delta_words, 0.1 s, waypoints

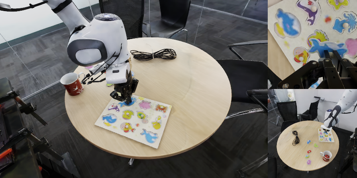R -73 496 400, 4 100 -5, 74 1 68, 12. Camera 589, -7 73 68, 100 9 0

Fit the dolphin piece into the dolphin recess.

R right 74 down 42 near 108 cw 52 tipleft 2 close 12
